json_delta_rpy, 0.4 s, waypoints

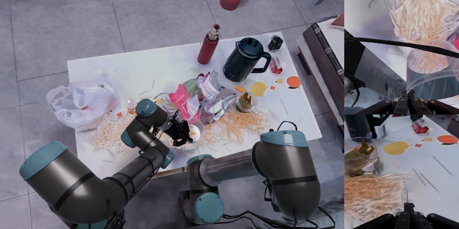R 292 -673 51, 69 -16 -71, -23 -97 0, 1. L 298 -216 148, -35 -62 -71, 87 -50 1, 4. Camera 83 0 1236, 30 -14 -94, -18 -98 9

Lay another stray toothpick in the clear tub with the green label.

{"right": {"position": {"x": 12.4, "y": 112.6, "z": 115.7}, "rotation": {"roll": 4.6, "pitch": 18.1, "yaw": -17.9}, "grip": 0.00}, "left": {"position": {"x": -0.1, "y": 0.0, "z": -0.2}, "rotation": {"roll": 0.1, "pitch": 0.1, "yaw": 0.0}, "grip": 0.00}}
